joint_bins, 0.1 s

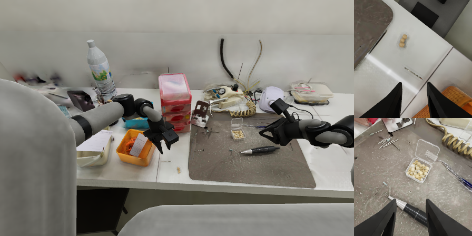R joints 11 85 -3 -126 56 23 -15, 483 -271 141, 56 43 -71, 61 -79 0, 35. L joints -35 35 -47 -80 -22 -32 -85, 447 108 84, -34 -22 -91, -57 82 2, 30. Torso joints 696. Base. Camera 65 60 647, 70 0 -72, -1 -100 -1

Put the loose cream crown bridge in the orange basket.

128 128 128 128 128 128 128 101 128 120 128 135 123 116 124 86 128 128 128 128
